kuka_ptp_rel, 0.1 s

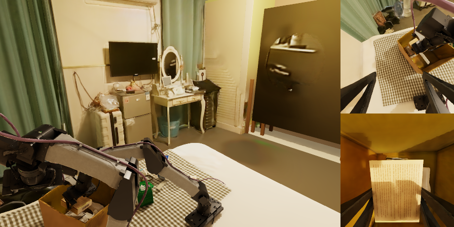R joints 50 140 132 -59 5 32, 373 196 112, 31 24 -92, 32 -94 -14, 74. L joints 45 73 100 -88 30 54, 230 340 361, 65 -6 -76, -25 -96 -13, 90. Camera -439 409 772, 68 -66 -32, -69 -72 0

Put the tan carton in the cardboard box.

R: PTP_REL {A1 0.05, A2 0.64, A3 0.02, A4 0.17, A5 0.17, A6 0.19}
R: GRIP(72.3)
L: GRIP(89.6)
